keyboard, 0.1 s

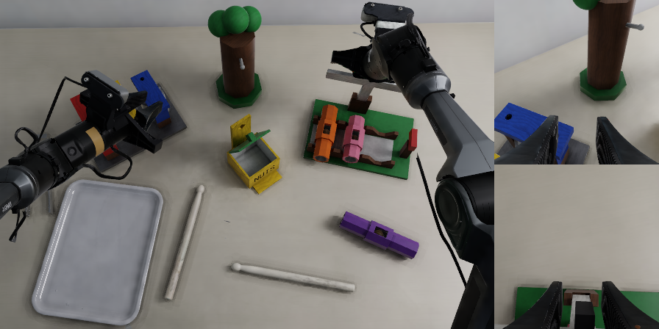R 238 711 525, 10 87 49, 98 0 -20, 28. L -177 692 434, 51 44 74, 81 5 -59, 27. Camera 856, 0 91 41, 100 0 0

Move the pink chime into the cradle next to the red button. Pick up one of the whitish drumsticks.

-
